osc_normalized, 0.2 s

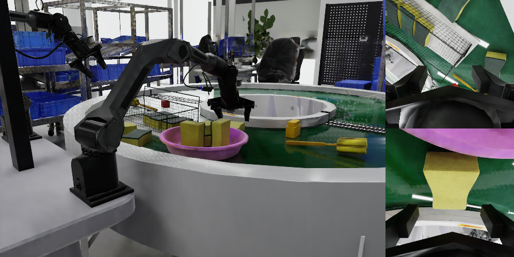R 585 -189 67, 54 27 -80, -47 89 -2, 85. L 295 277 218, 54 -21 -82, -36 81 -45, 68. Camera -315 -960 327, 65 72 -25, 74 -67 0

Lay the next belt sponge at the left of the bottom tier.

[-0.001, 0.000, -0.003, -0.005, -0.001, -0.003, -1.00, 0.000, 0.000, 0.000, 0.000, 0.000, 0.000, -0.62]
